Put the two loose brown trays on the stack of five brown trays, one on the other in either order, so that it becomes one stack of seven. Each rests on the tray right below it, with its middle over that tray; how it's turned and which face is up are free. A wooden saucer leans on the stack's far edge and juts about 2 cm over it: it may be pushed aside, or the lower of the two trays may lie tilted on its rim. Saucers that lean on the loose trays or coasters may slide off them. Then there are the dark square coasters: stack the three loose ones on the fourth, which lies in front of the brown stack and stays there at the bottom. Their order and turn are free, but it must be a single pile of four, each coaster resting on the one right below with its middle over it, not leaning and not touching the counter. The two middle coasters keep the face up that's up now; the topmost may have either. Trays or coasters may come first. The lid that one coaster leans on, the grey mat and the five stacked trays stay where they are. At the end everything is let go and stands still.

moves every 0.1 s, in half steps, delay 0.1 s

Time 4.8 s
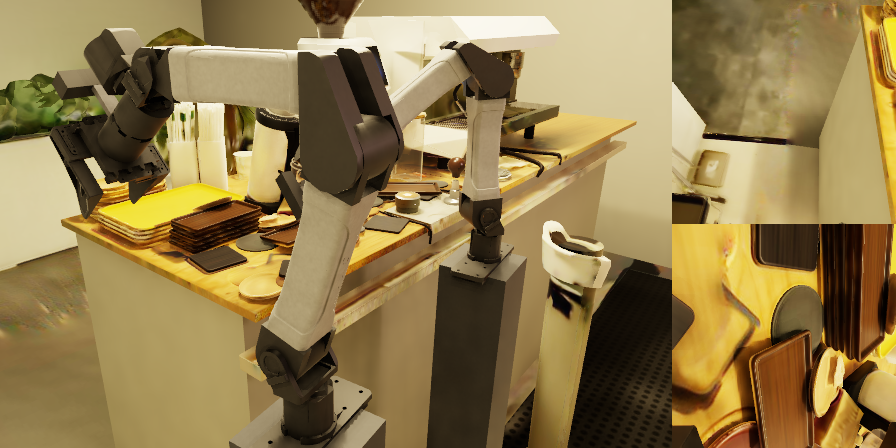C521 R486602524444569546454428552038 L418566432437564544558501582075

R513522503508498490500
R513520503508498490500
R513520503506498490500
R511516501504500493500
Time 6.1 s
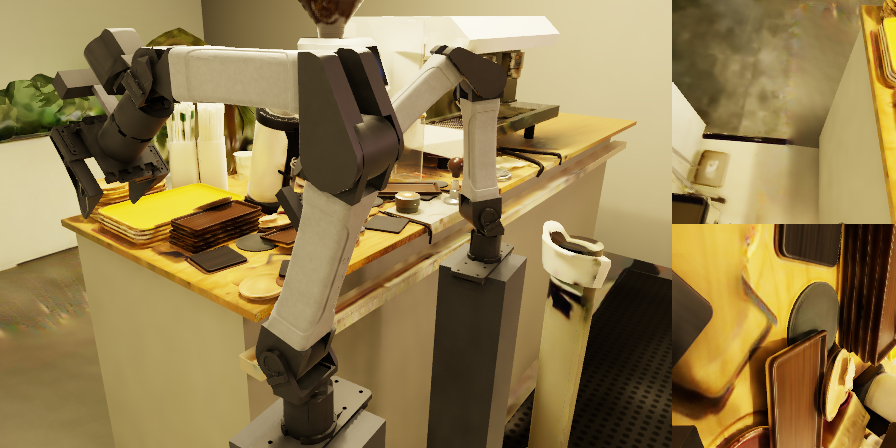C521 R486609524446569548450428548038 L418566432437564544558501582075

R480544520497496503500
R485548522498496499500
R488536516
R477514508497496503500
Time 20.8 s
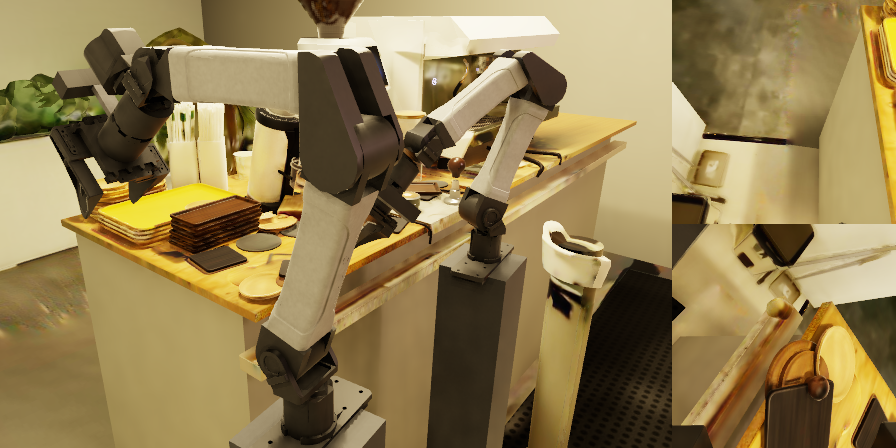C521 R500606488440572465423436500034 L418566432437564544558501582075

hold
hold
hold
hold
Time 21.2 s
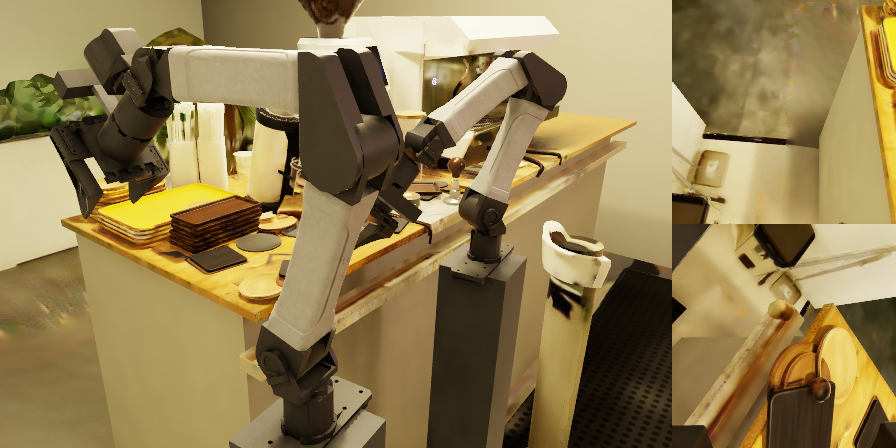C521 R500606487441572464423437500034 L418566432437564544558501582075

R476512488496500509500
R457524476495500514500
R444530467494500518500
R447518472495502520500
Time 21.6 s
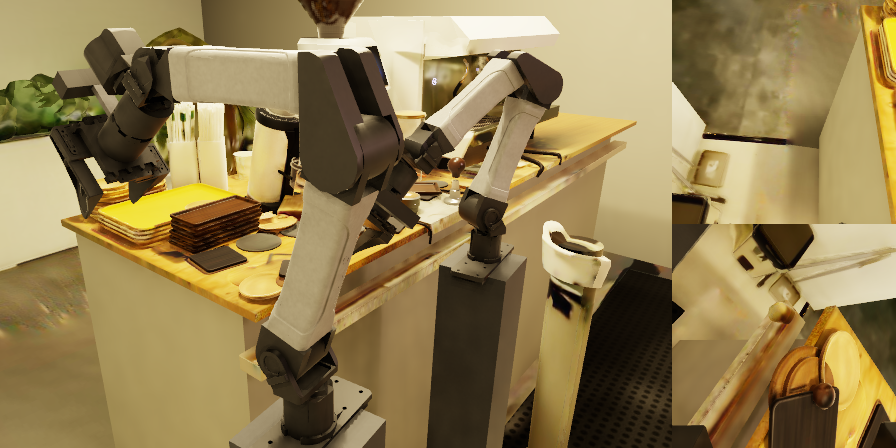C521 R498610485441572463423436501034 L418566432437564544558501582075

R460506481496502516500
R471502491497502511500
R482510494
R491518498501502502500
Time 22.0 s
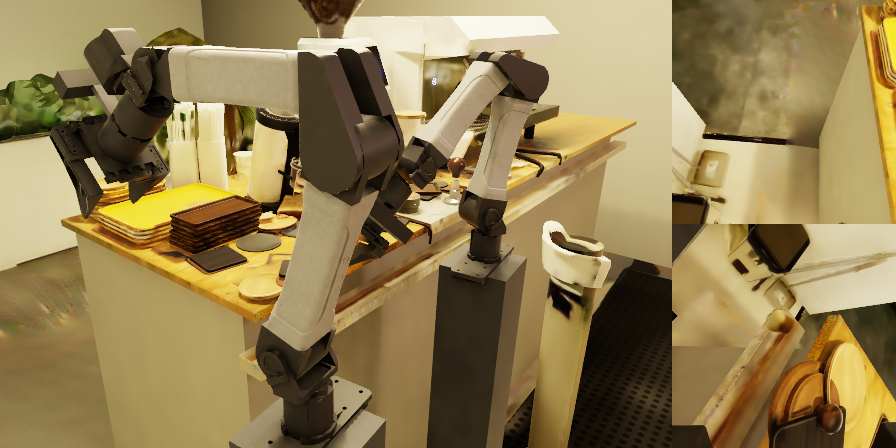C521 R495614483439569462425434501034 L418566432437564544558501582075

R496520499502502499500
R494518500501500498500
R494516500
R494516500502500499500
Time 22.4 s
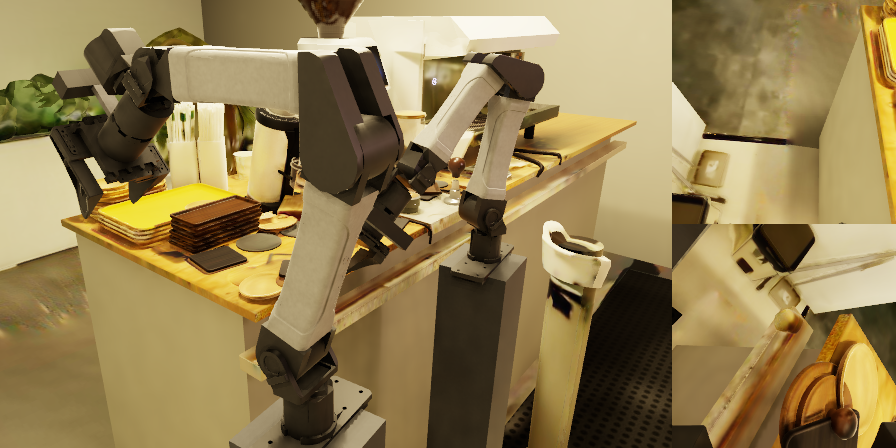C521 R496617483440571463423436501034 L418566432437564544558501582075

R494516500502500499500
R494510500
R491504498
R491502498
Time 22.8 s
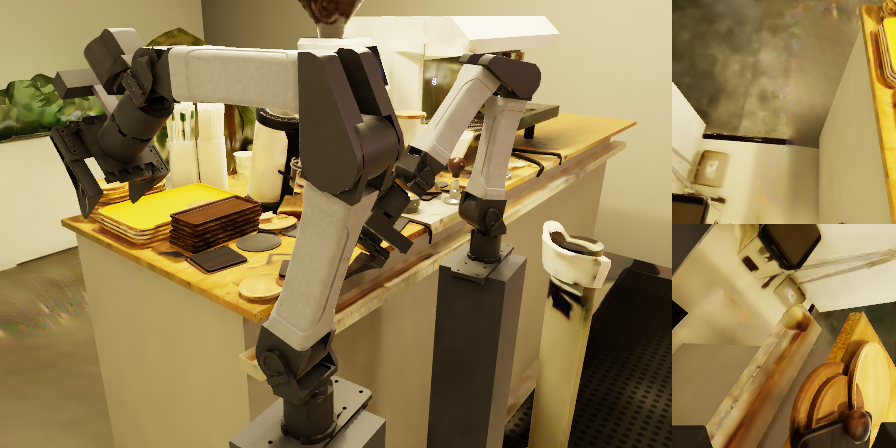C521 R496620483441572463422437500034 L418566432437564544558501582075

R491500498
R491500498
R491502498
R494502500
R494500500
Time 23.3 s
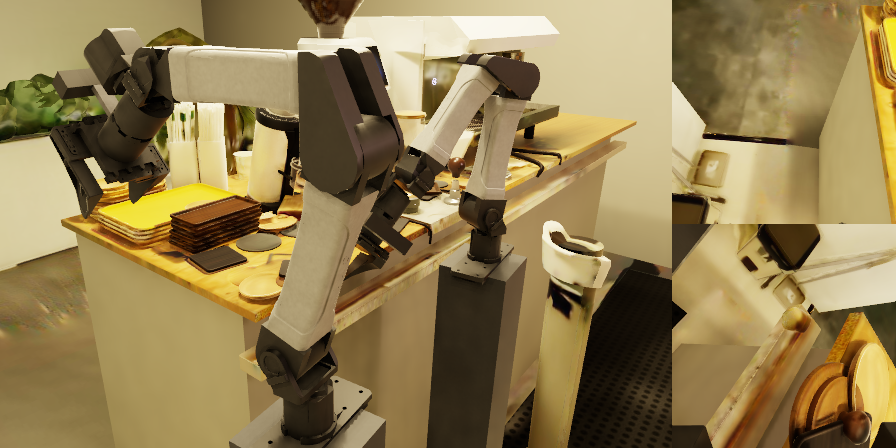C521 R496620483441572463422437500034 L418566432437564544558501582075

R496496499
hold
hold
hold
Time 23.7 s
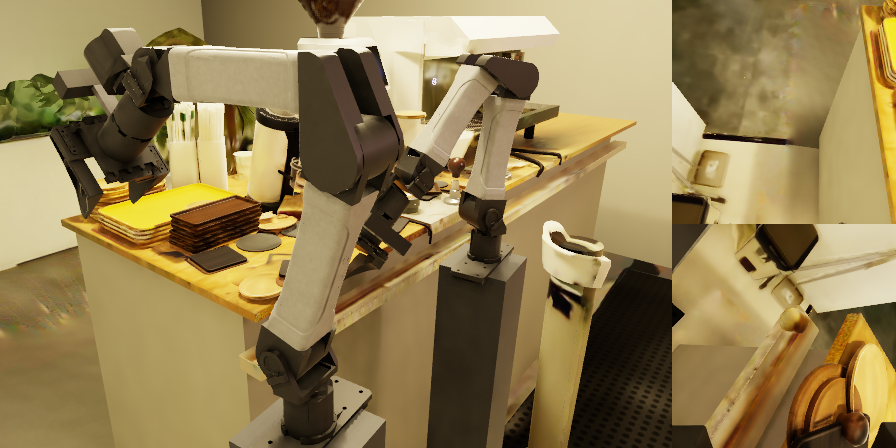C521 R495620482441571463423436501034 L418566432437564544558501582075

R489492497499500504500
R478484493498500507500
R469484493498500507500
R464484495500500506500
R460480496498500507500
R458478496498500507500
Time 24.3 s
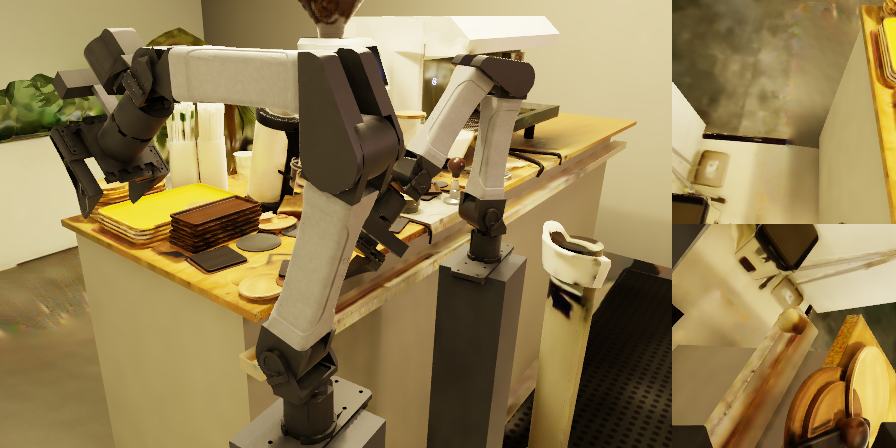C521 R493620482441571463423436501034 L418566432437564544558501582075

R465480499498500507500
R476488502499500504500
R488494503500500500500
R495500503501500498500
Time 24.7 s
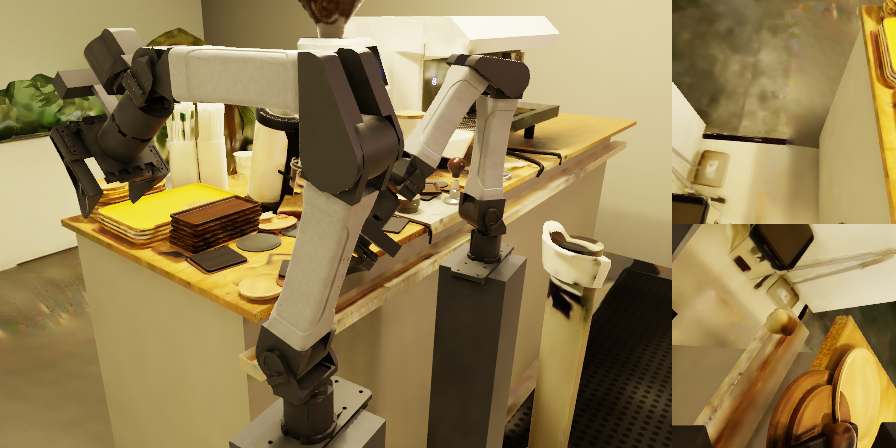C521 R490620481440571463424435501034 L418566432437564544558501582075

R497500505
R497500505
R497498505
R497498505
R497498505
R497498505
R497498505
R497498505
R497498503
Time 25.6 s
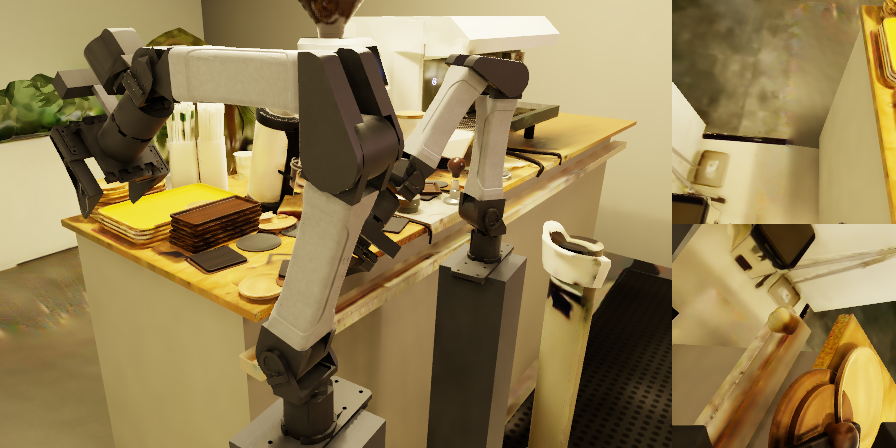C521 R490620482440571464423436501034 L418566432437564544558501582075

hold
R498498499
hold
hold
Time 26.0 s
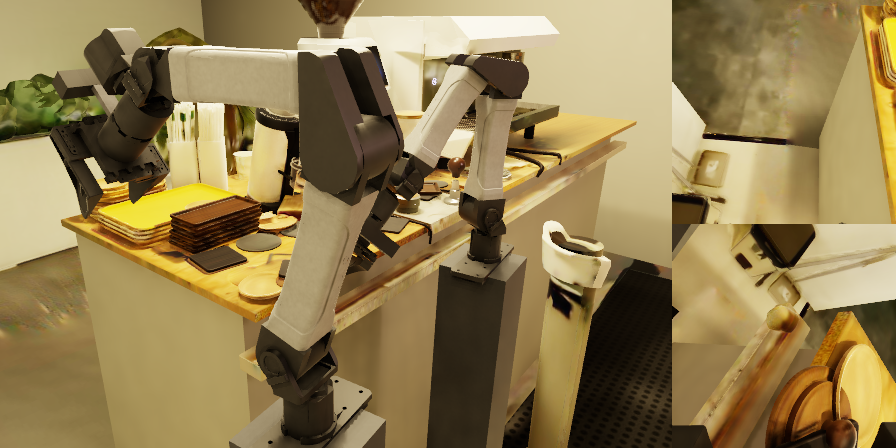C521 R490620482440571464423436500034 L418566432437564544558501582075

hold
hold
R499500498499500498466
R499500498500500500466
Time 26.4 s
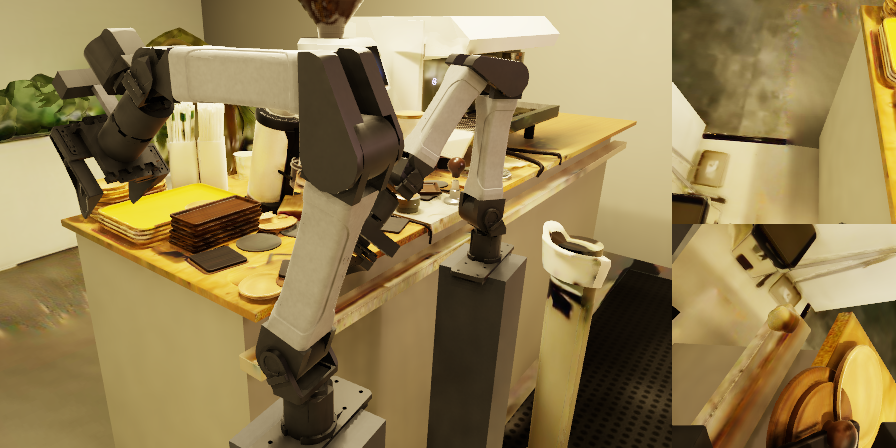C521 R490620482440571463423436500028 L418566432437564544558501582075

R502502499499500498478
R520520505502500491485
R522514519503500503485
R520506530502502516485
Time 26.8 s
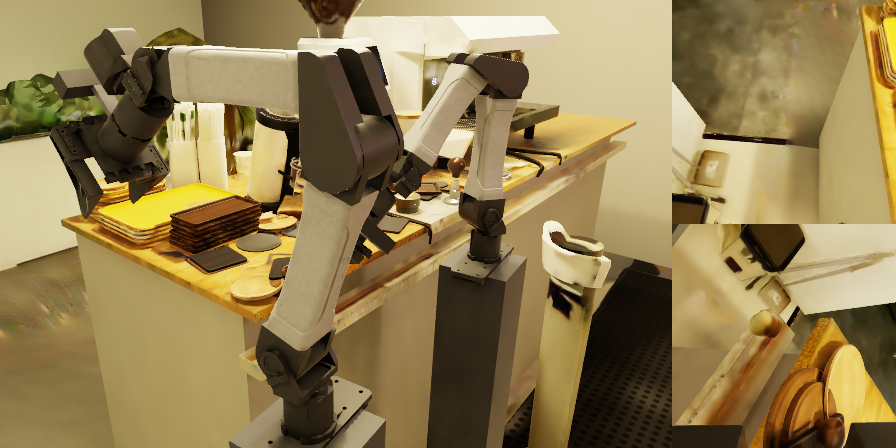C521 R487617481437568462426432500015 L418566432437564544558501582075

R519486534502502531490
R510468532500502541490
R502450522500502549490
R492434517500504558490
